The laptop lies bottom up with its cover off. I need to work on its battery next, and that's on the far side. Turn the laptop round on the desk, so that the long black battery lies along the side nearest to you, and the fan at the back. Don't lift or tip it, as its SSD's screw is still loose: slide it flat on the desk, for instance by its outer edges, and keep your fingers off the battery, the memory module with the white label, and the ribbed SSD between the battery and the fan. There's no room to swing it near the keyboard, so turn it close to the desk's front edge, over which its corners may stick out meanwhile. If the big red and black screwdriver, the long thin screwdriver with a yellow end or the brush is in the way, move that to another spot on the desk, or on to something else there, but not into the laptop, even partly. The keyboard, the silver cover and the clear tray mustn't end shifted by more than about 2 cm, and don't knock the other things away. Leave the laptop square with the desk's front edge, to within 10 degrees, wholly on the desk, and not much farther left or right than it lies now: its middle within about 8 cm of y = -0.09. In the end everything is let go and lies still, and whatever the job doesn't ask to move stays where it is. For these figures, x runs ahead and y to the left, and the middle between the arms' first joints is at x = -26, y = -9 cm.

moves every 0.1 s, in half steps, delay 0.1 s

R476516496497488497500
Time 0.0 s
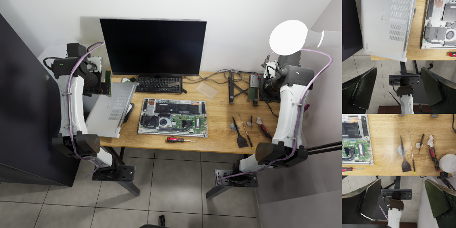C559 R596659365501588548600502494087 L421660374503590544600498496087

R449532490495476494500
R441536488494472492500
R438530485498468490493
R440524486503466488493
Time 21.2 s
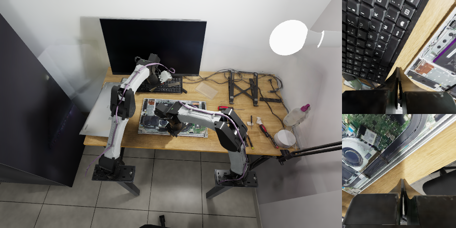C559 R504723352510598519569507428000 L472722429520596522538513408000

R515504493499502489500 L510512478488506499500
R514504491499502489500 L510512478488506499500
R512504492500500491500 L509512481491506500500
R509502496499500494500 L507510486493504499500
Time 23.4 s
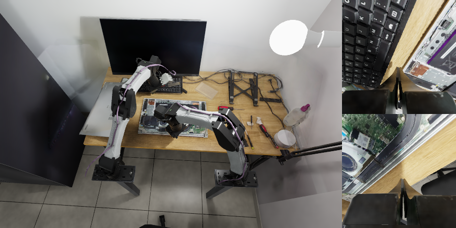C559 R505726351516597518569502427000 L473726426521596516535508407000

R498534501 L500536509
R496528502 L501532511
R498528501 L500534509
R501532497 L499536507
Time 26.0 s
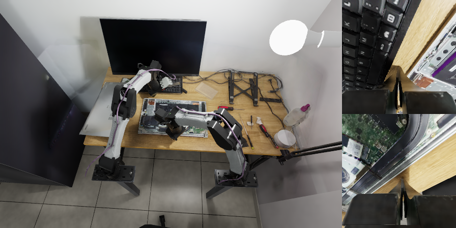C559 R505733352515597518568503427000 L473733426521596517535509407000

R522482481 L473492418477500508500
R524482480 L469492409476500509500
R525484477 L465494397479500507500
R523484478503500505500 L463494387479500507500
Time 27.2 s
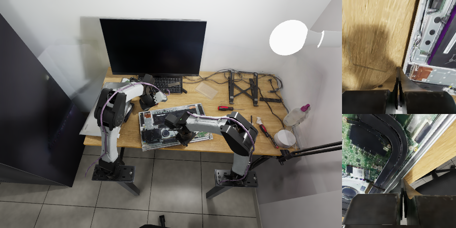C559 R519732342517597517568500427000 L464733397519597513533506406000

R511492486503500512500 L474494382478468501500
R510492489503500512500 L475496384476464500500
R510492493501502513500 L477496380475462498500
R509492496501502513500 L479496380474462497500
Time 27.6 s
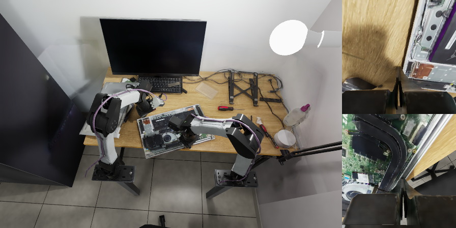C559 R523732340517597517568501427000 L460733386519597513544503410000

R510492502501504513500 L481496374474460497500
R510492507501506513500 L484498371474460497500
R509494514500508515500 L489498368477458498500
R509494520501508517500 L494498368477458498500
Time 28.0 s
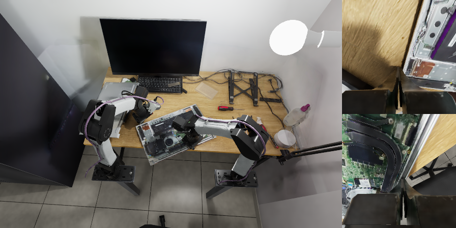C559 R527732338517598513567499425000 L457733375519597515559500419000

R506494528502510519500 L498498368477456498500
R504494533502512519500 L502500371478454499500
R499492545503514521500 L507498373479450499500
R496492553504516522500 L510498374481448498500
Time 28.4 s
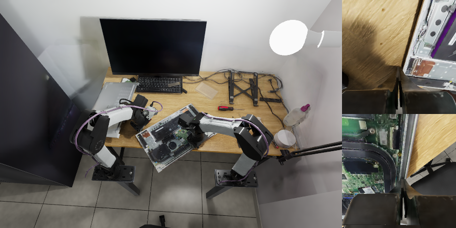C559 R533732338517598506562494422000 L457733362517597517572499431000

R489492562505516524500 L516496378483444497500
R483494568507516525500 L520496382484442499500
R474494572507516525500 L525496387484442499500
R467496577508516527500 L530496389483440497500
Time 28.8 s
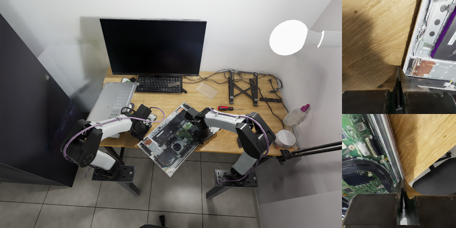C559 R540732342517599500555490417000 L460733349513597520585500448000

R460496585509516529500 L534494394484438494500
R454496590513516532500 L539496398485436492500
R446496593513516533500 L547494406487436491500
R443496591513514533500 L552492416490436489500
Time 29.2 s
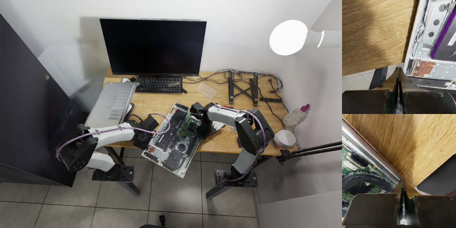C559 R544732348516599495547488413000 L464734335506598519595501468000

R442496589513512532500 L560492430494434487500
R442498584513512529500 L565494441497434484500
R442498575513510527500 L568494453500436480500
R446500565511508524500 L567490464501442479500
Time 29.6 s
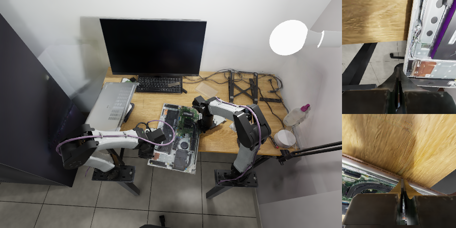C559 R543732358511599496541492409000 L470735323502598517600500491000

R449500557508506523500 L567488478503448479500
R452500544507504521500 L558484491503460479500
R454498539507504519500 L559482499505466478500
R455498536507504519500 L563480502507472477500
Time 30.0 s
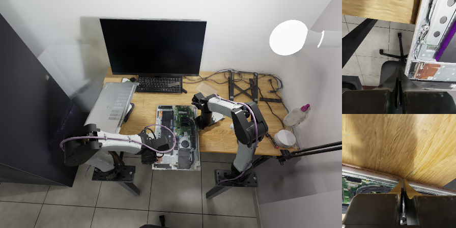C559 R541733362509600497539494408000 L474737318500599517600499510000

R458500537506504517500 L566480500507476477500
R457500535506504517500 L565478503507478477500
R459500535506504517500 L566476505509478476500
R460500532506504517500 L567476506509478476500
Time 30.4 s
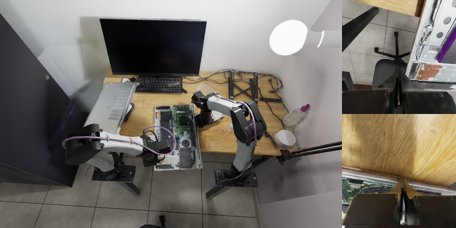C559 R541733365508600498538495408000 L476737315500599517598497518000

R462500531506504517500 L567476506510480478500
R462500528505504515500 L562476511510482478500
R463500524505502515500 L558476515510486478500
R464500521505502515500 L552474518510488478500
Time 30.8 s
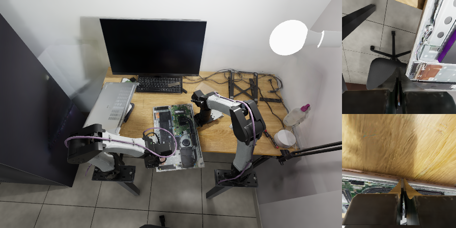C559 R540733367508600499538496407000 L478738313500599517597496524000

R465500519505502515500 L550474518510492480500
R465500519503502516500 L550474518510492480500
R465500519505502515500 L550474518510492480500
R466500516502502514500 L549476519509494481500
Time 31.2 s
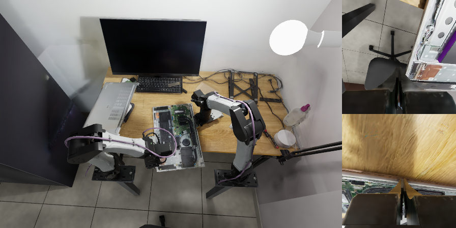C559 R540733368507600499537496407000 L479737313500599517597496525000

R469500510501500513500 L544478519509494482500
R473500504501500511500 L537480518508496485500
R478500495498498510500 L529484515508498488500
R482500489495498509500 L522488514507498490500
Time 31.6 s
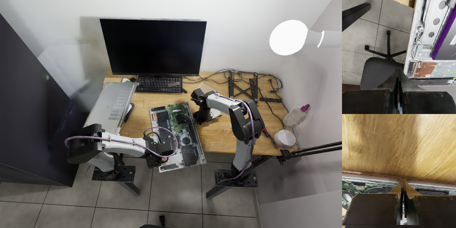C559 R538733371505600502536500407000 L482736314503598518596492527000

R484500485494498507500 L518490511507500490500
R488500484494496505500 L518492509505500491500
R487500482494496505500 L516492510505500491500
R487500486494496505500 L525492506507498490500
R485500492494498505500 L532492503508498490500
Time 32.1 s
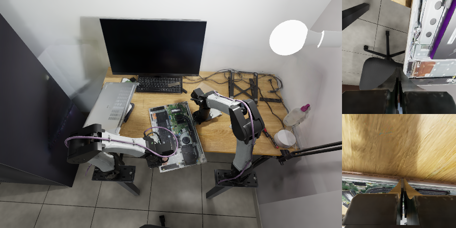C559 R537733372504600503535502406000 L482736314504598518596491527000

R482500499494496505500 L547492496509500487500
R480502505493494503500 L557494494511504486500
R478500510495482503500 L564498490512506488500
R483500510494472501500 L566500489514508491500
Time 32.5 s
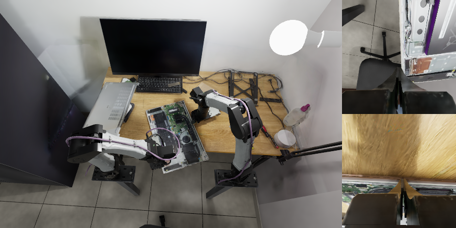C559 R535733375502600504535503406000 L487734313508597522596486525000

R483500506493464499500 L566502491513508494500
R486500502492460497500 L563504493513506494500
R486500498489456496500 L557506495513504499500
R488500492489454494500 L551508496513504500500
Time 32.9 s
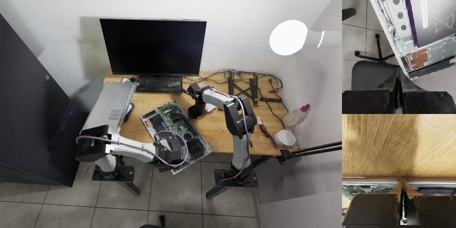C559 R531733381499600506546506412000 L498733310513595527596481521000

R491500485488458492500 L541510498511504504500
R494500477487462491500 L529514500510504507500
R513492476487472491500 L494504492507502510500
R531486481486480489500 L463496482505502511500
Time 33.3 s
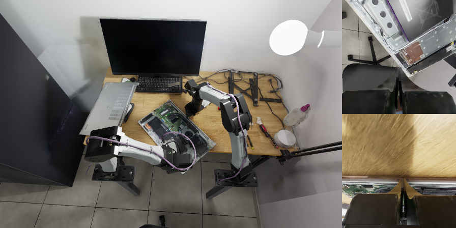C559 R527733386496600506560507420000 L508732309518593531595475519000

R541446483486486489500 L441460477503502516500
R550406488488490488500 L418428476502504523500
R550420484489494485500 L416442486502504528500
R556452474488496484500 L410480496503504534500
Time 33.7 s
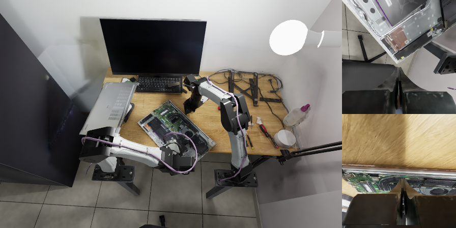C559 R525725388493600506565509424000 L514721306528590533591464519000

R557480462486498480500 L399528501502504543500
R553486467489498481500 L399544501501506546500
R550486475492498484500 L407542499502506541500
R547486478494498483500 L411540499501506539500
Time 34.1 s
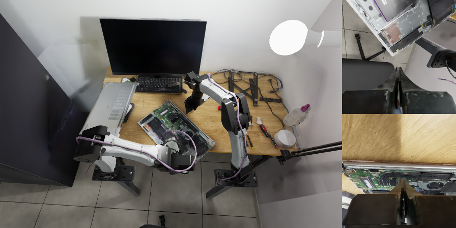C559 R526722387494600503565506424000 L513716306528590534591464520000

R543486482495498485500 L416538499500506538500
R534486484499498487500 L425532500501506535500
R524486491500498491500 L439524497500506529500
R515488495501498493500 L456516496499506521500
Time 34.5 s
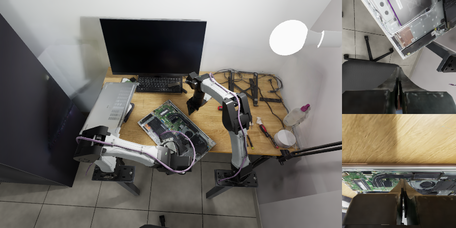C559 R530722385498600499566501425000 L507719306520592534594472519000

R509498496 L468512497498504514500
R504506498 L480506496498502510500
R501506502 L492502497
R498506501
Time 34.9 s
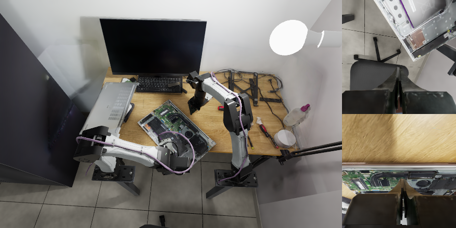C559 R532720384501600500567499425000 L502721306514593534596479517000

R496506502 L504498498
R496506502 L505498497
R496504502 L506498499
R496504502 L506498499
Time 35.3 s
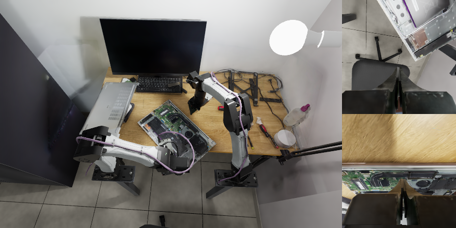C559 R532720384501600500567499425000 L501721306513593533597481517000

R498504501 L504498500
R496504502 L506498499
R498504501 L504498500
R498504501 L504498500
R498504501 L504498500
R498504501 L504498500
R498504501 L504498500
R502504481503502501500 L492498526499508498500
R508506461504502500500 L478498552497518499500
R512502446507500501500 L467498571497524499500
R509482454517502503500 L461496578497532497500
R502470462525502506500 L467496572498538496500
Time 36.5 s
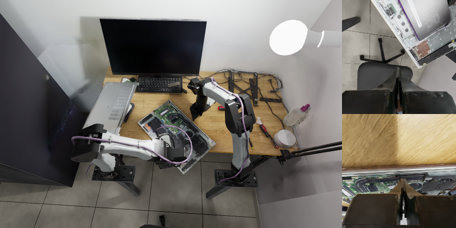C559 R536724376504600495566494425000 L497721314511594531598484514000

R498474463524502504500 L472498568498542496500
R499482461521502503500 L472500568498544496500
R501488460521502501500 L471500571497546495500
R505488458521502501500 L471500571499544494500
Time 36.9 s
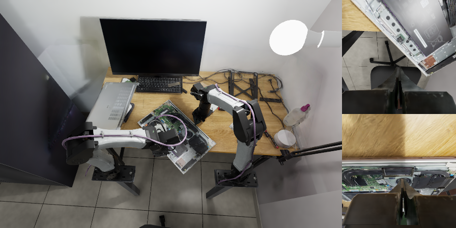C559 R538722367503600500567498425000 L490721326513595527599486502000

R505486458521502501500 L471500571499546494500
R506486460521502503500 L473498570499548494500
R506488460521502503500 L475498569499546494500
R507490457519504502500 L476498573501546493500
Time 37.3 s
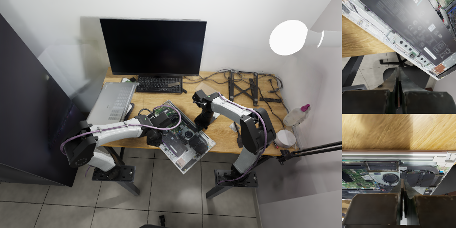C559 R540722357503600504567501426000 L482721338515596522598487488000

R507490457519504502500 L481498577501546493500
R505492458519504502500 L485496582502546490500
R508494456519504502500 L485494586502546490500
R508494455519504502500 L482494585503546492500
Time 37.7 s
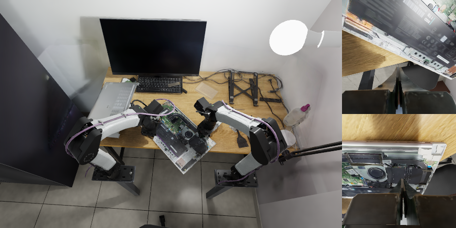C559 R542722347504600508567504426000 L475721350517597516595487473000

R508496456519504502500 L481496584503544492500
R508496456519504502500 L475498580502544495500
R510498456518504501500 L470500578500544496500
R508498456516506501500 L467502572497542497500
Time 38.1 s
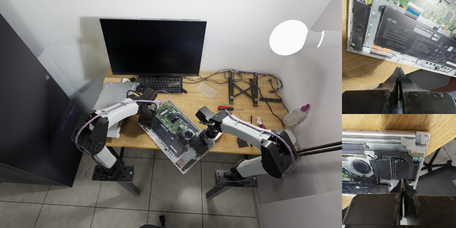C559 R544722338504599513568507427000 L471721364522597514590486458000

R511500453516506501500 L466504569495542498500
R516502449515506500500 L463506568495542498500
R519504447513506499500 L463506563495542498500
R521512450512508497500 L461508564493542499500
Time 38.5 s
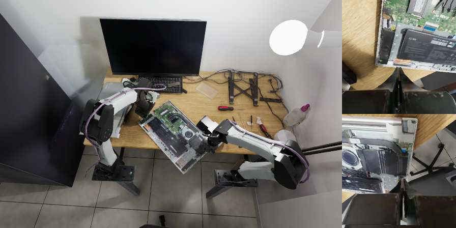C559 R545722329502598519568513428000 L465721378523597510582487444000

R523520454509510496500 L463512559493540499500
R523522459509510496500 L467514553493536499500
R518516472507510497500 L473512532493530499500
R513520490506510499500 L486522513492522497500
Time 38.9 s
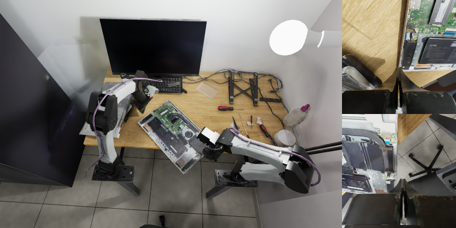C559 R547724321503597522568514428000 L459722389522597506572487432000

R507526501506508499500 L495532498492516497500
R505530506506506499500 L499538494494510496500
R494526511508504503500 L501540493494508496500
R491522513508504503500 L502538495496506495500
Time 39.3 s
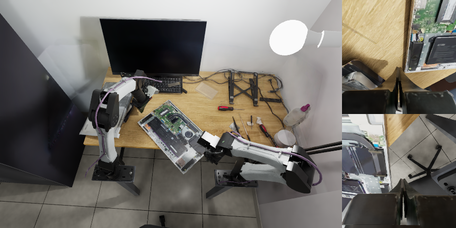C559 R549728320506597522566512426000 L458725391522598503568487427000

R489520514508504503500 L503542497496504495500
R491520513508502503500 L504542498497504495500
R491520513506502504500 L504542498497504495500
R492520512506502504500 L504542500497504495500
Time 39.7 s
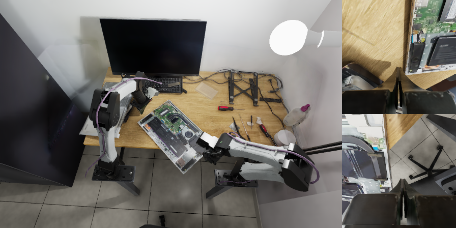C559 R548730320506597522566513426000 L458728390521598501567486427000

R492514512506502504500 L504536500497504495500
R493510510506500504500 L504530498497502495500
R495506509506500504500 L504524498
R498506505505500502500 L503522497
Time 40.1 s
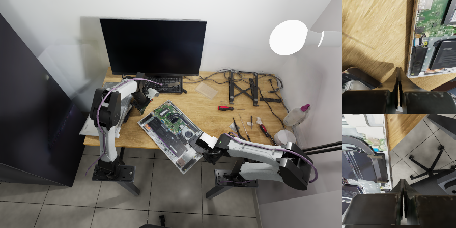C559 R547732321505597522565514426000 L458730391521598501566486426000

R498506505 L503522497
R498506505 L503522497
R499504507 L503518497
R501502506 L502512499
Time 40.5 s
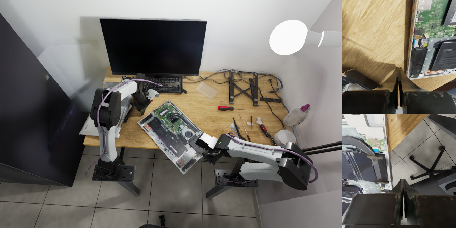C559 R547732321505597523565514426000 L458731390523597500566485426000

R500500504 L501506502
hold
hold
hold
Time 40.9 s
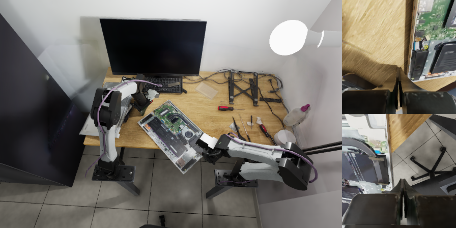C559 R547733322505597524565515426000 L458732390524597500565484426000

hold
R494498501 L497500488
R486498502500498500500 L495498480
R483498506 L500498476
R481496511 L507490481
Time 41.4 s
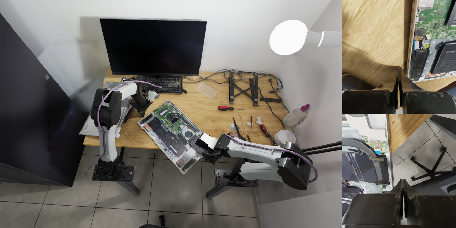C559 R547733322505597524565515426000 L458734389524597499565483426000

R476492515502500504500 L511490475
R473488522 L512490473
R469486523 L514490469
R470486525 L518490467
